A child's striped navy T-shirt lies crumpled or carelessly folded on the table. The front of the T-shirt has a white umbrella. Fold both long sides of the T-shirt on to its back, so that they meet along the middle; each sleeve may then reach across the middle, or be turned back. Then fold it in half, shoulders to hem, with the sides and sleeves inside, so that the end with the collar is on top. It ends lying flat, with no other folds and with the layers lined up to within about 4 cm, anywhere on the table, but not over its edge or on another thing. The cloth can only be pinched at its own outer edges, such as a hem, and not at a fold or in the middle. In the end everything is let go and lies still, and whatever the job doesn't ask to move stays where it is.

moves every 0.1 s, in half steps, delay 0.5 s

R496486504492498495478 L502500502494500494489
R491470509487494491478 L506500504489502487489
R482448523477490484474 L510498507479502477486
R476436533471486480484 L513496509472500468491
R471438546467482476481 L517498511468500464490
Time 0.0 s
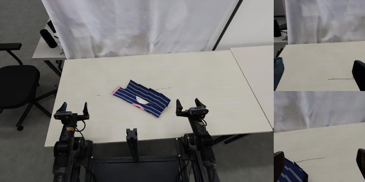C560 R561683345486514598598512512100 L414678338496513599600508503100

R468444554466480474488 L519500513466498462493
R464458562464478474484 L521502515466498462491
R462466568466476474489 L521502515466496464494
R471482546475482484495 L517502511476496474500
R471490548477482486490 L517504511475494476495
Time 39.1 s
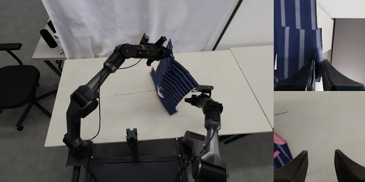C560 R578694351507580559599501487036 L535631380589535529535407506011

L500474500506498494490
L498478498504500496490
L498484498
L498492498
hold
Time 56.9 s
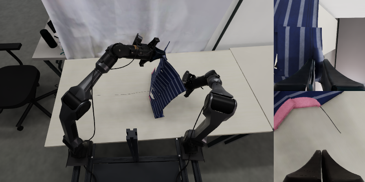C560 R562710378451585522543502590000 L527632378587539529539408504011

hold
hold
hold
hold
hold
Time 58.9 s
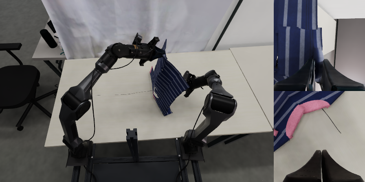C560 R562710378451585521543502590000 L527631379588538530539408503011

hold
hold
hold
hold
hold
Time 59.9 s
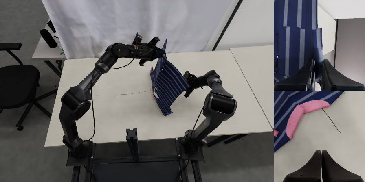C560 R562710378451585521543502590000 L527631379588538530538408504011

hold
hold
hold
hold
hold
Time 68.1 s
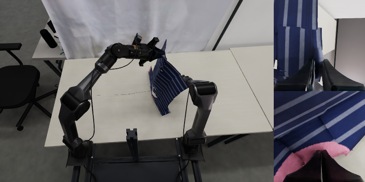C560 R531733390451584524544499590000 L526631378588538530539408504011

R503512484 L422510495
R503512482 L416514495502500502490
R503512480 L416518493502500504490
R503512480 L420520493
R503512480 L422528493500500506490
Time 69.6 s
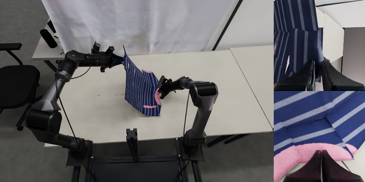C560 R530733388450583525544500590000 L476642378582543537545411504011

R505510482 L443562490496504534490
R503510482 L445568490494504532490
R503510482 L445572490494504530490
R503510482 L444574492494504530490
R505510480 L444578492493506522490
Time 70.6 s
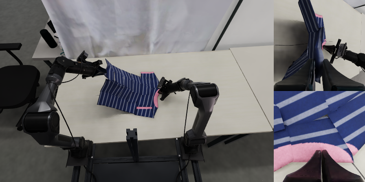C560 R531733385450583525544500590000 L450664377563568536572431504011

R505510482 L466588502495504490490
R505510480 L468590502495504488490
R505510480 L470588500495502486490
R505510482 L476590500495502486490
R505510486 L482590499497502486490
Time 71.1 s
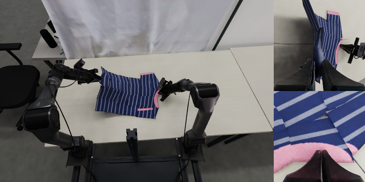C560 R531733384450583525544500590000 L440680376561572533576435504011

R505510486 L486590497497504486490
R505510486 L488590497497504490490
R503510488 L490584495496504494490
R503510490 L494574494496502496490
R503510490 L496562494496502496490
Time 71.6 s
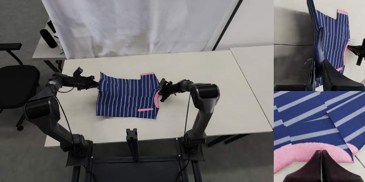C560 R531733383450583525544500590000 L433696376566568532571430504011

R503510490 L500546494496502496490
R503510490 L503538492496502496490
R503510490 L503536490494502496490
R503510490 L505534490494502496490
R505510490 L505532490494502496490
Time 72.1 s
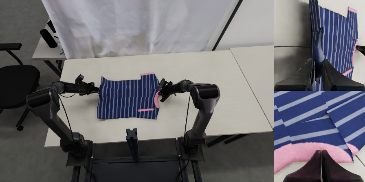C560 R531733383450583525544499590000 L430713377569566531568427503011

R505510490 L505530490494502496490
R503510490 L505528488494502496490
R503510490 L505528488494502496490
R503510490 L507524488494502496490
R503510490 L507520488494502496490
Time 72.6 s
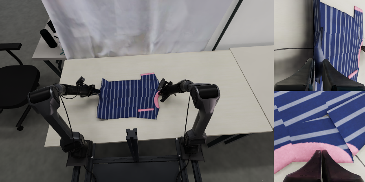C560 R531733383450583525544499590000 L430718377569566531568427503011

R503508490 L507514488494500494490
R503508490 L507512488494500494490
R503510490 L507510488494502494490
R503510490 L509510489494502496490
R503508490 L507508490496502496490
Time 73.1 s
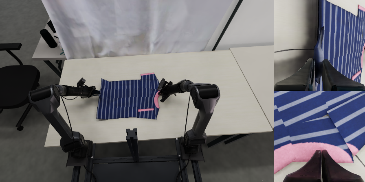C560 R531733383450583525544499590000 L429722377569566531569427503011

R503510490 L507504490
R503510490 L504500494
R505510490 L504498496
R503510490 L504498498
R503510490
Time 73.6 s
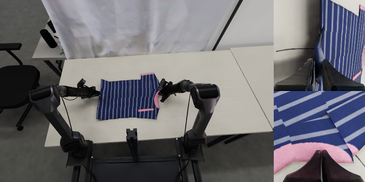C560 R531733383450583525544499590000 L429723377569566530568427504011

R503510490
R505510490
R507492492 L486502501500500500527
R506472496 L472504500500500500527
R504456500500500500514 L450510499500500500519
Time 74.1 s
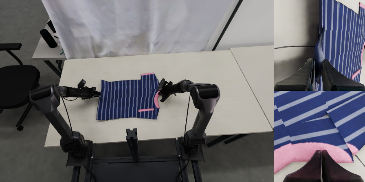C560 R531733383450583525544499590000 L430723376570565529567426504011

R495440508502498504506 L436516502
R484416529506494506500 L450490499502504506500
R477400545508492507500 L472460496501504510500
R472408560510488505510 L487436479497504520500
R470422566512486503510 L488424465496502528500
R470444556510486501505 L490438463494502528500
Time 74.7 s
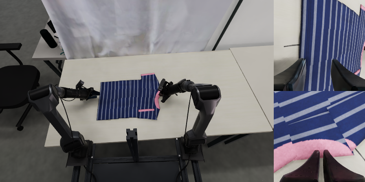C560 R532732381452585523543500590006 L426724375571564529565425506037

R470462558508484499506 L489456455494498532500
R468470564508482497506 L485464451496496536500
R472474558508484497500 L483472461498494532500
R470478562508484495506 L476476464500492534500
R468482568509484493505 L470476464504490538500
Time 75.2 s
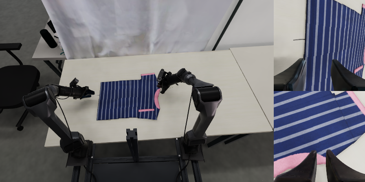C560 R528717392449583524537495593012 L420716372565571528573431505037

R470484558508486495500 L472480472504490534500
R468482560509484493506 L470480474508488535500
R466480566511482491506 L466478474510488537500
R470478558511484491500 L467478478510488533500
R466484558511484487507 L463476480514486533500
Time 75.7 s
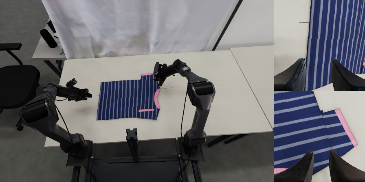C560 R522714404450583523525489596021 L418708362550583526584447508037

R462492564511482485507 L461474479518486535500
R469492550509486487500 L467478486516488529500
R471506544509486483500 L463474488520488531500
R469516540507484480500 L461470485524486534500
R476510531507488484500 L466474492522488528500
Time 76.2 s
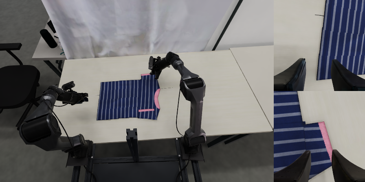C560 R516714418453585522512481597030 L413705354530590530593465511037

R483518511501490486500 L468474496522490526500
R490520499497492488500 L472472500523490524500
R492520497497492488500 L474470500523490524500
R494516496497492490500 L476472502521492519500
R494502500498496494500 L482476507517494513500
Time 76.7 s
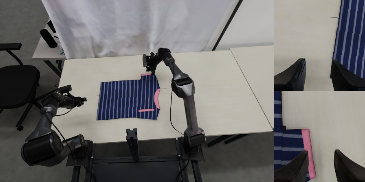C560 R509719428461590522497475597034 L408701347510591539597482515037

R498494498498496496500 L483478509515496511500
R498490494 L485478511515496511500
R501492492496498498500 L483478511517496511500
R501494488494496498500 L485478511517494511500
R501494488494496496500 L485478509517496511500
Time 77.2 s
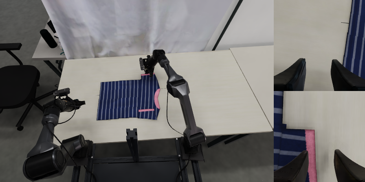C560 R508727428469594517489479597034 L404699344497588547598493518037

R501490488494496498500 L485476509517496511500
R498484494 L487478511515496509500
R498478498 L489480513512496507500
R498472504 L491482515512498505500
R498470504 L493482516512498505500
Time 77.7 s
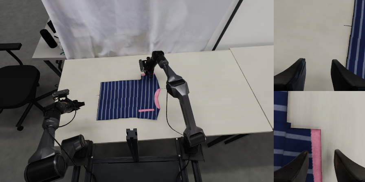C560 R508730426471595514487482597034 L403698343493586551598496520037

R498474504 L493482516512498505500
R498482504 L493482516510498505500
R498490504 L495486512508498505500
R498494504 L495490508506500502500
R498496502 L498490506
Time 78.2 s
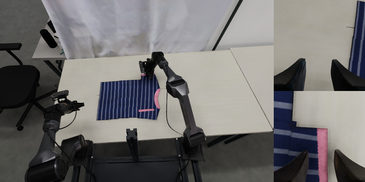C560 R508731424472595512486483598034 L402697343490585552598499521037

R498496502 L498494504
L500496502
L500496502
hold
hold
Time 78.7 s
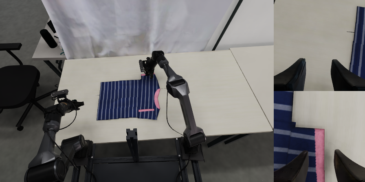C560 R508728425471595513486482597034 L401696344488582556598500521037

hold
hold
hold
R494508506508504501500
R485516509516508501500
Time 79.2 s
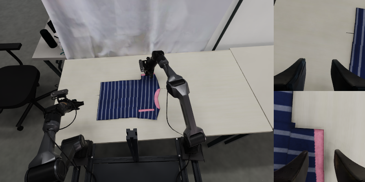C560 R508728425471595514486482597034 L401695345488582556598499521037

R487526511514508501500
R489530509510504501500
R498524506506504500500
R502522506
R502522504
R502522504
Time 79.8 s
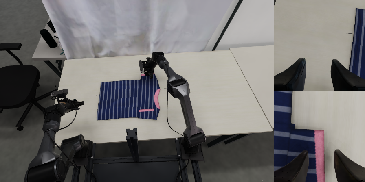C560 R507729425471594517487479597034 L401695345488582556598499521037

R502526504
R502530504500502500475
R500532504500500500475
R502532504500500498478
R502526500500500498488
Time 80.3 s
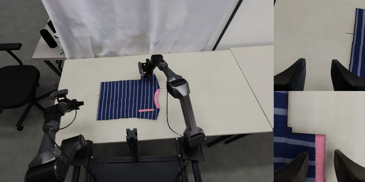C560 R506732425471593520489476596034 L401695345488582556598499521037

R502526500500502498489
R502526500500502498489
R502526500498502498489
R504524500
R504524500
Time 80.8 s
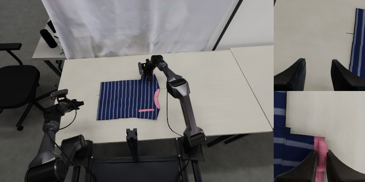C560 R506733426470593521489475596012 L401695345488582556598499521037

R502524500
R502522498
R504522498
R504522498
R502522498
R504522498
R504498496502500496490
R504476494508500497490
R505438486510502495490
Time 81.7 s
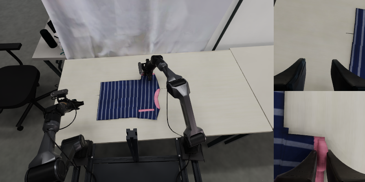C560 R506733426470593522489474596012 L401695345488582556598499521037

R505398478510502493490
R504368468512504493490
R503356456514504495490
R504368436512506495490
R507382422512506495490
R507406416508506495490
R507422420506508496490
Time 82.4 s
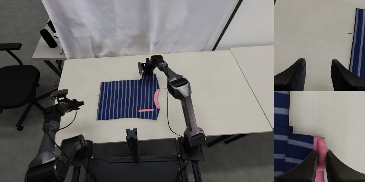C560 R507726424473593526489470595012 L401695345488582556598499521037

R505436430504508498490
R507452426504508500490
R507466420504508500490
R507474420504508502490
R505478420504508502490
